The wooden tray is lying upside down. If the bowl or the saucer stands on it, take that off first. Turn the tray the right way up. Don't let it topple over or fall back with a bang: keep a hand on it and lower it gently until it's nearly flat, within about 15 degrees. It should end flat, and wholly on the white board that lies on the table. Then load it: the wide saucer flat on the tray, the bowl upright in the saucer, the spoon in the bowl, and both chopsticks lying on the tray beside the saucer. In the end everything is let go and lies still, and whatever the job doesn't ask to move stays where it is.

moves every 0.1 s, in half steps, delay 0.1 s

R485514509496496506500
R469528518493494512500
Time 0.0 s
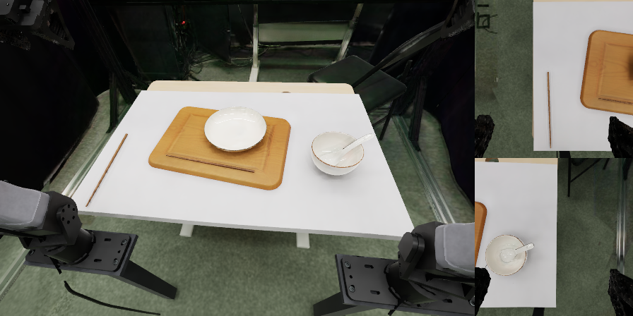C551 R584537335506587549599499489094 L409540354505589545599501487094

R442558532485488521487
R415582549480484531487
R398594564478482539484
R391598571479482545490
R385596573481482547485
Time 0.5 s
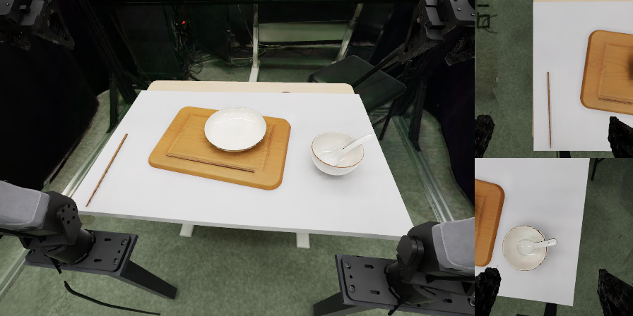C551 R573551341490593535599511498075 L409540354505589545599501487094

R381596573481482549490
R377594574481480549485
R375594574479480551490
R373594570479480551485
R372592566477480553490
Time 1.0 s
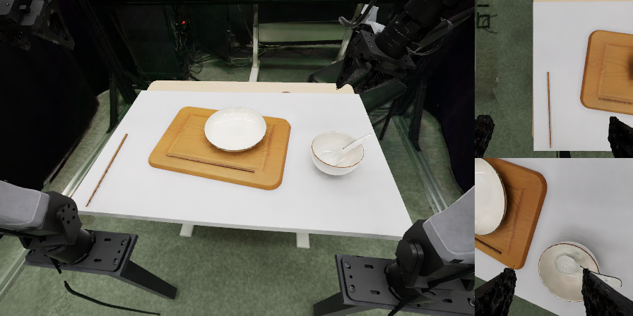C551 R552573354462591515593537507052 L409540354505589545599501487094

R371586568479480553485
R369578572479480553490
R374570562483482549489
R377568548485484543494
R398548524490490533500
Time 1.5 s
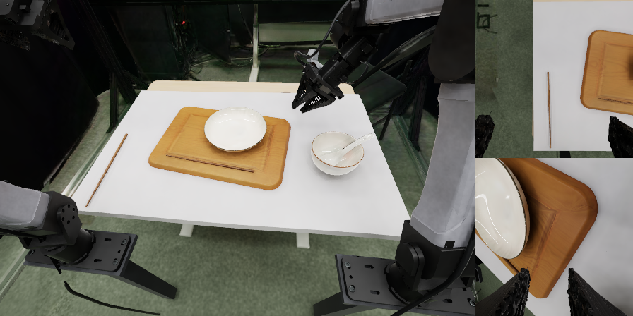C551 R531595367440580494579561510031 L409540354505589545599501487094

R419532511495494524500
R447508507499500518500
R468498504497502514500
R480500497493502510500
R483502491491500509500
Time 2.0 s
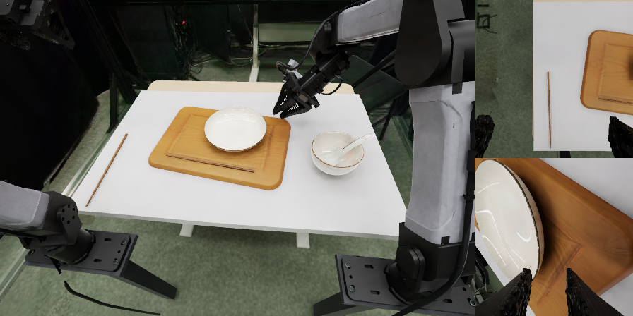C551 R521601370433574492573567513030 L409540354505589545599501487094

R485502491492500507500
R485502489492500507500
R487504491492500507500
R489506491494500506500
R492504494
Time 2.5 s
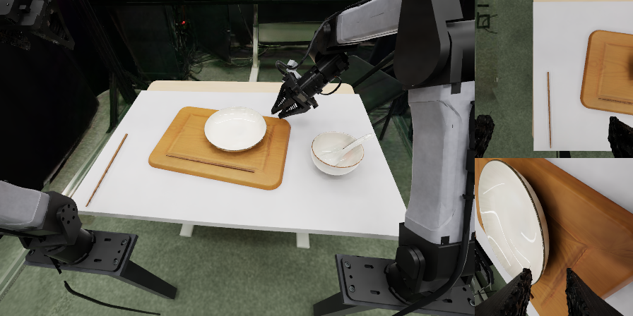C551 R519601370431572491571570511030 L409540354505589545599501487094

R496502496
hold
hold
R502502498
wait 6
R486514493
R471524488
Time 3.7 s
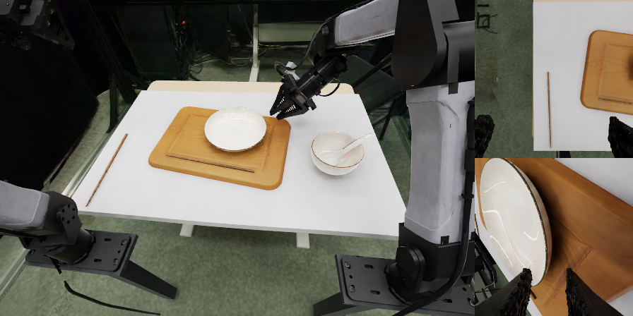C551 R518601369430571490570571510029 L409540354505589545599501487094

R461534490
R454532499
R465524512508502501500
R475520516508502501500
R489514517508504501500
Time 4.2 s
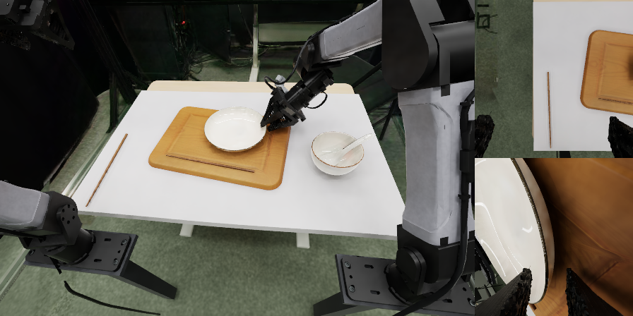C551 R511608364431571486570571509029 L409540354505589545599501487094

R495508516506502500500
R497504512506502500492
R497500514506502500492
R497500512506500500488
R497500510504500500492
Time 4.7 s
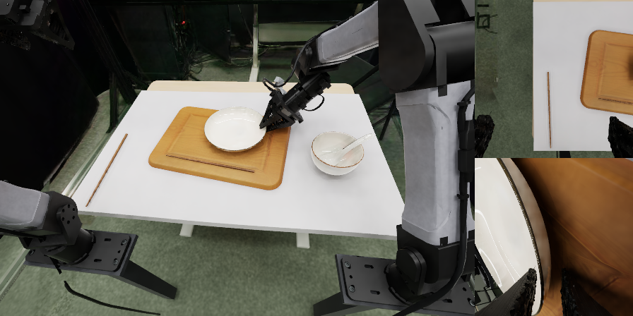C551 R511609365430571488570571509020 L409540354505589545599501487094

R498500508504500500490
R498500506504500498494
R498500506502500498489
R502502504502500498492
R502502504504498498494
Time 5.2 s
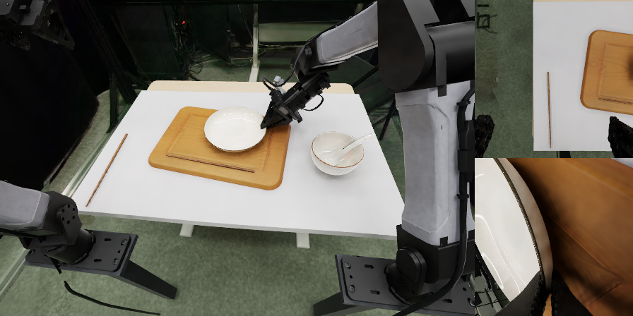C551 R510609366430570489570571508007 L409540354505589545599501487094

R502502504502498496494
R502502504502498498494
R502502504
R502502504
R502502502
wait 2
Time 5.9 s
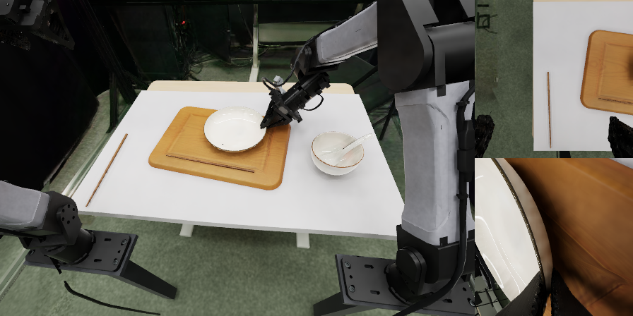C551 R510609366430570489570571508007 L409540354505589545599501487094

hold
hold
hold
R502488502
R502474502
R502450502
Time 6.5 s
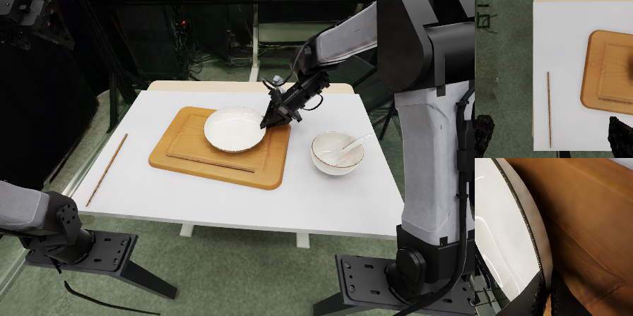C551 R510609366430571488570571510007 L409540354505589545599501487094

R504430500
R502418500
R498408494498504508494
R493414488495504512494
R489420485495504516494
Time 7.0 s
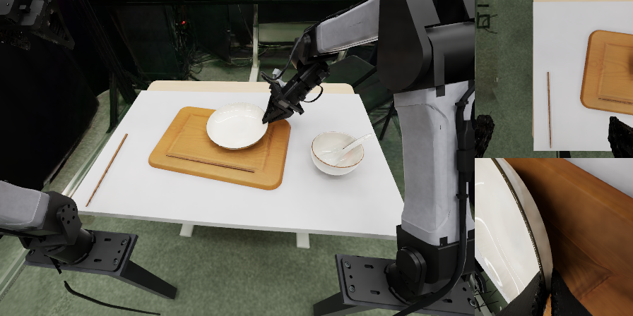C551 R512606368436576490575565512007 L409540354505589545599501487094

R487422487497504518494
R485420489499504520494
R485420491499504520494
R485420491499504520494
R484422493501504520494
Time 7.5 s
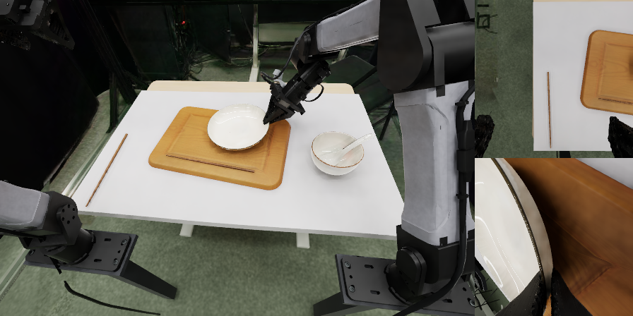C551 R512606367437577488576564510007 L409540354505589545599501487094

R482428497503502520494
R482444499503502518494
R484468499499500514494
R490492497497500510494
R494504498496500506494
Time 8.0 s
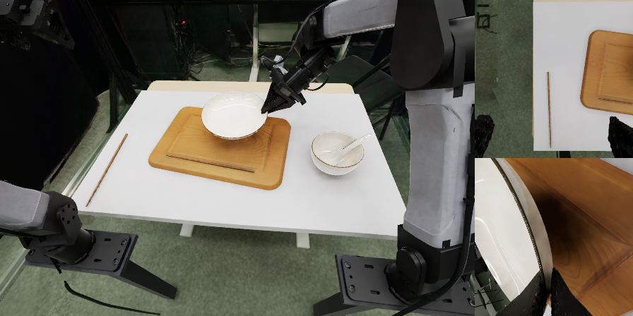C551 R510595367432573490572569512007 L409540354505589545599501487094

R498508500
R500510500
R502512500
R502512500
R502512500
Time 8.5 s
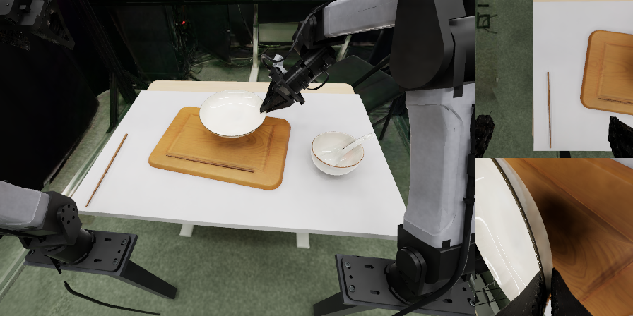C551 R509595366430571490570571511007 L409540354505589545599501487094

R502512500
R502512500
R502512500
R502512500
R502512500
R502512500
R502510500
R502506500
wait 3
R520502503500504498494 L516514495498512504495
R540504507500508498494 L533528492496524506495
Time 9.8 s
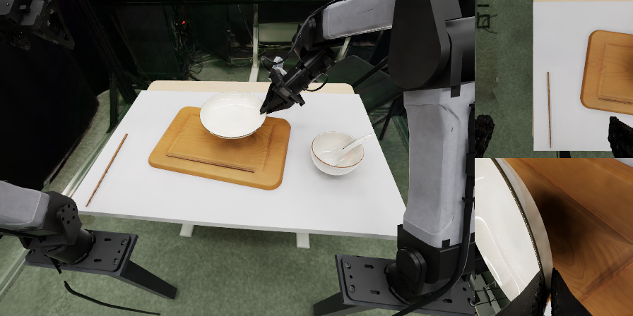C551 R510596366430571489570570510007 L409540354505589545599501487093

R575506513500514498494 L563556482491546511488
R601506514502518498494 L584568477493562518490
R623500518504520500494 L600576474495576520485
R631494518508520501494 L602576476497582522489
R631488516510520499494 L601580480497584522484
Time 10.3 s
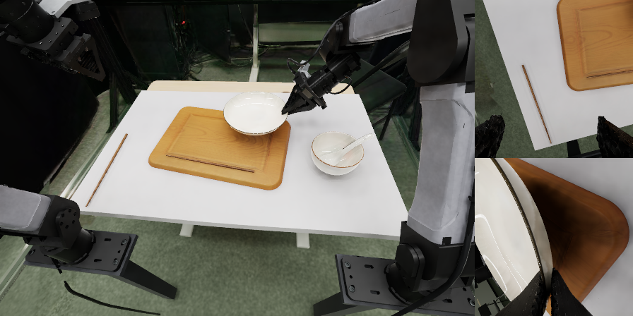C551 R528600370430571497571570498007 L424554349513594531589504454074

R628486510508518499494 L601582482497584522489
R624486504504518498494 L601586484496586524484
R622488504502516498494 L603594484493586524489
R624490506502518500494 L603598484491586523484
R626492510502518498494 L603598482491586523489
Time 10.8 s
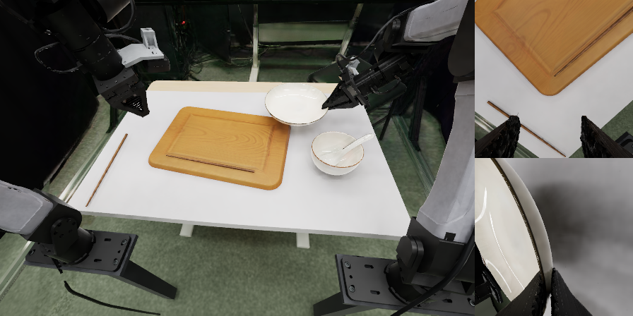C551 R556600375431571513570570486007 L446571343514598516548507413049

R626500510498518500494 L603598480491586521484
R626500508496518500494 L604600478491586521489
R610514507496514500494 L593604480491582521487
R594526500496512500494 L585606481491576519492
R551536493494504502494 L559588494497554512494
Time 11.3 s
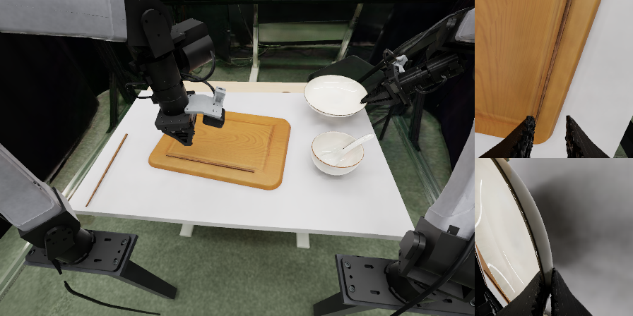C551 R585602380435571527567571476007 L467592337504600500494500400026

R515544489494498502494 L538570504502534504500
R493528490494494500494 L517536509504518498500
R486510495498492498494 L502524504502510502500
R488504495500492498494 L494518496498506504500
R488504495500492498494 L490518493498504506500
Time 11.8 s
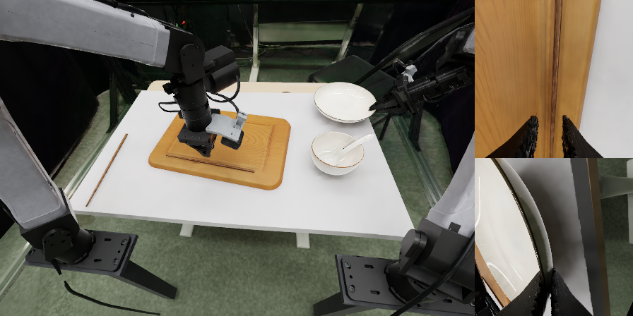C551 R591607379435571528565571472007 L475601338504600501477502403022

R488504495500494498494 L489518491496504508500
R488502495498494498494 L487518489496504508500
R488504495498494498494 L487514491496502508500
R488502495 L490508493498502506500
R492502496 L494502496
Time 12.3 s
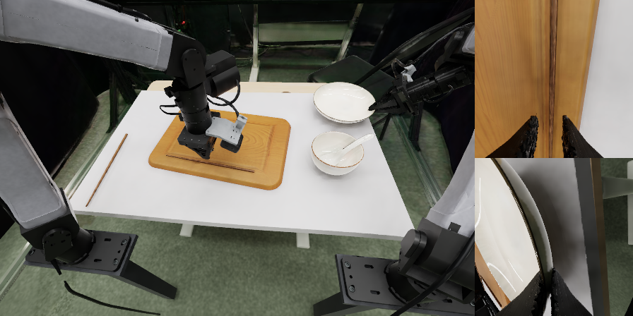C551 R590608379435571527566571474007 L474603337502600500475500403022

R496502494 L496500496
R500502494 L496500496
R500500494 L496500496
R500500494 L496500496
R498500496 L496500496
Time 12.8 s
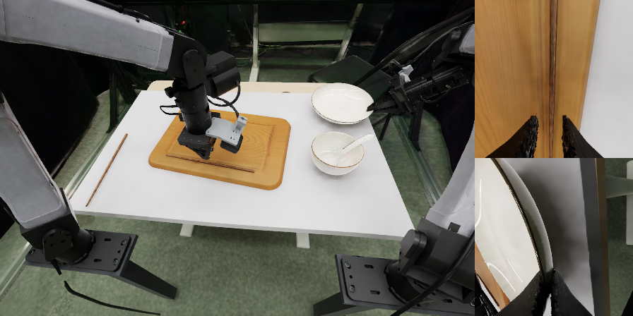C551 R589608379435571526567570475007 L474603337501600500475500403022

R498500496 L496500496
R498500496 L496500496
L496500496
L496500498
hold
hold
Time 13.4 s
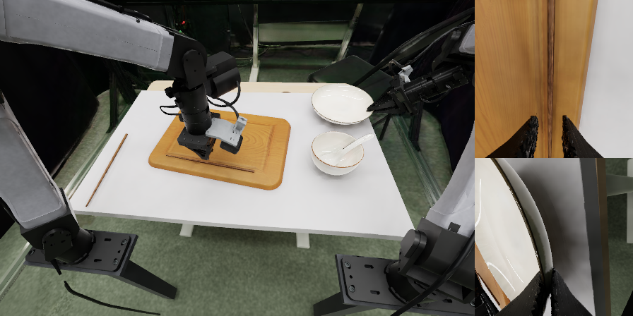C551 R589608379435571526567570474007 L474604337501600500475500403022

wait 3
R502506500 L502516502
R502514500 L502532504500498498500
R502520500 L502540504
R502522502 L509538511
R504524506 L517526517506498492500
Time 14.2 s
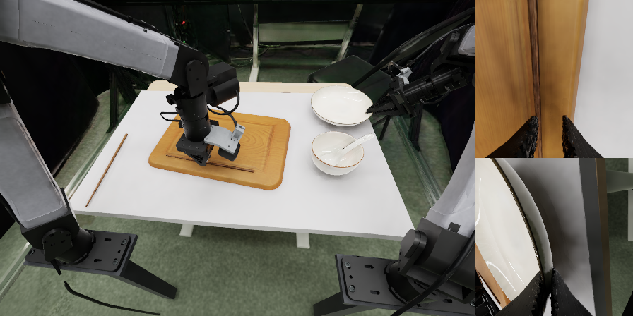C551 R589609378434571524566570473007 L471608335497600496475495403022

R505524510 L521516519507498490500
R507520512506500498494 L519514519507498490500
R509516515506500496494 L517514517507498490500
R509510515508502497516 L515516515506498492500
R509506517508502497516 L515518515506498492500
